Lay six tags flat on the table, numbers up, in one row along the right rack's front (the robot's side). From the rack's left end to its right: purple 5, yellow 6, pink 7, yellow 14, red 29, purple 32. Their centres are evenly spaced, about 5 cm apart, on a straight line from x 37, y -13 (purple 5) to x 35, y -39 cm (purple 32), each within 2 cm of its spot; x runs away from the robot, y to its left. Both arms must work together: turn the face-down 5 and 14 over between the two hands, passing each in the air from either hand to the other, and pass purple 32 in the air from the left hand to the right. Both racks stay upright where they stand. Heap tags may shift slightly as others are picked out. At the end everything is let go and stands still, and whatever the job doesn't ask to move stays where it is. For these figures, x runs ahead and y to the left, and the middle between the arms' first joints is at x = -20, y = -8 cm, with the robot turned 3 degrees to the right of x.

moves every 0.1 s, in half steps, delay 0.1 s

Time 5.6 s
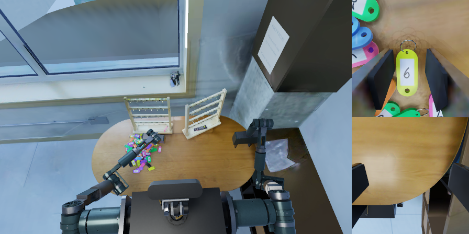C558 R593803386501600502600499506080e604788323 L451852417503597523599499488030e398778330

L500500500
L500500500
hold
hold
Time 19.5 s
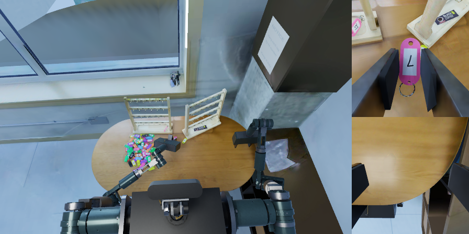C558 R593803386501600502600499506080e604788323 L485824409534571562594483469020e399793308

L553536519502500502500e537486524
L561542521504500504500e543482528
L569546521506502504500e549476530
L571546520506504504500e551474531
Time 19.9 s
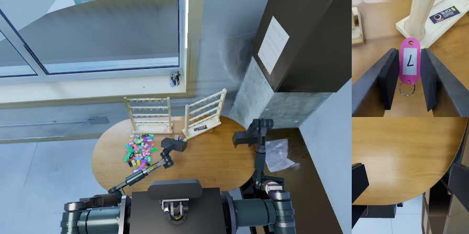C558 R593803386501600502600499506080e604788323 L497833413532570564594485469020e406790313

L569544517506504504500e551470531
L563540513506506504500e549470528
L554536511506506504500e543472522
L540530508506506504500e537476518
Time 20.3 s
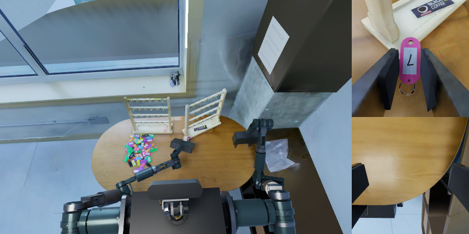C558 R593803386501600502600499506080e604788323 L511842416532568566593489465020e416784319

L528520505504504502500e525482513
L516510503e516488509
L506502500e506494504
hold
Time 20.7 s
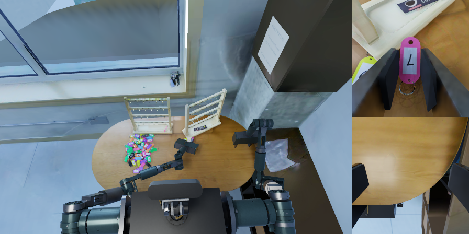C558 R593803386501600502600499506080e604788323 L516846417533567567592492463020e422780321

hold
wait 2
L502506498
L500510496
L498512498
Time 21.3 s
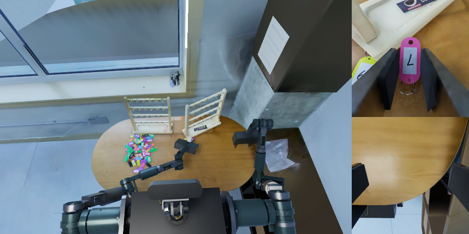C558 R593803386501600502600499506080e604788323 L516846417533566567592492463020e422780321

L500512500e513506483
L500510500e511506485
L502506496
L500502500500502500514
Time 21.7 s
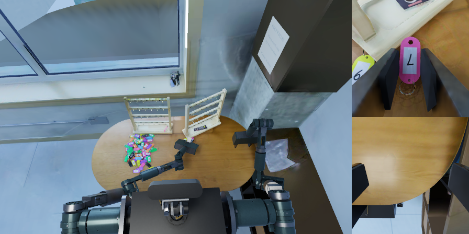C558 R593803386501600502600499506080e604788323 L516848417533566567592492463020e423781320

L500500500500502500509
hold
hold
hold
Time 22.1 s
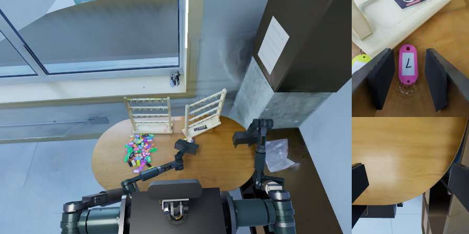C558 R593803386501600502600499506080e604788323 L517848417534566567592491462029e423781320

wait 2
L494482500498500502500
L486466499496502504500
L464444496486510509500
L440430495475516515500e457496526
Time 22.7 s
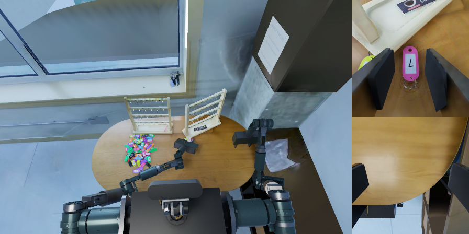C558 R593803386501600502600499506080e604788323 L514844416533570563592492461029e420781321

L432422499473518517500e462484534
L428428498471516517500
L426430500473516517500
L424432500473516517500
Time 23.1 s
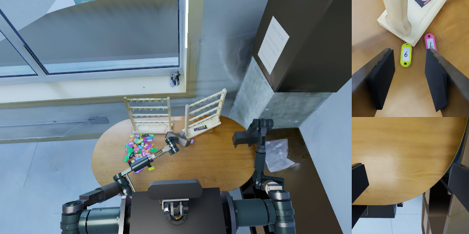C558 R593803386501600502600499506080e604788323 L499830414529586542587495450029e412777329

L436444503475516517500
L452458506479514515500
L474478503488508507500e492462534
L496490506e491484516
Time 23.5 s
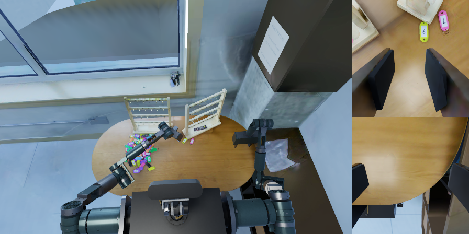C558 R593803386501600502600499506080e604788323 L487820414522595523581495442029e409768338

hold
hold
hold
L470522501496502504500e484506499
L392570501488506509500e442518495
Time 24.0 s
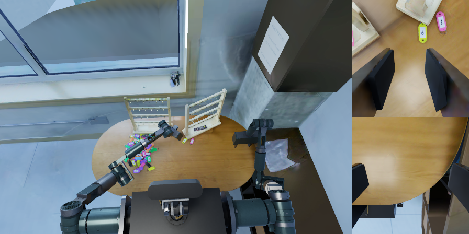C558 R593803386501600502600499506080e604788323 L486820414522595522580495441029e406766340

L310612497481510515500e397528487
L266624484477510515500e375526478
L275606477479510511500e381518474
L353562481488506507500e423508482
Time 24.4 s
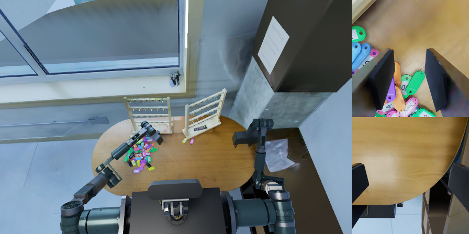C558 R593803386501600502600499506080e604788323 L446842412514599507576494436029e389770337

L436526489494500504500e468502492
L488504497
hold
hold
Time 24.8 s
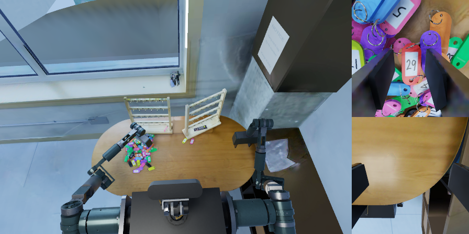C558 R593803386501600502600499506080e604788323 L432848410511599503576493435029e379771335

hold
R500500500500500500460 L502500502
R502500500500500500460 L504502502498502498500
R500500500500500500474 L504502502
R500500500500500500489 L502502502
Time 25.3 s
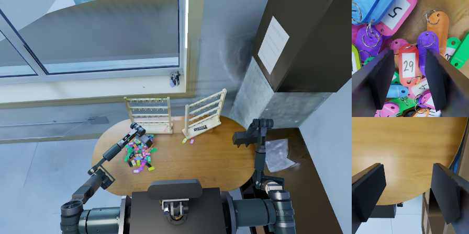C558 R593803386501600502600499506041e604788323 L433848410512599502575492434029e380771335

R500500500500500500495 L502502502
L504502502498500498500
Re514496501 L504502502
Re516496501
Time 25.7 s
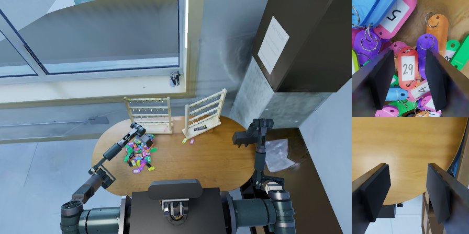C558 R593803386501600502600499506035e605788323 L433849410513599501575491434029e381771336

L502504500
L500504500
L500504500
L500506500
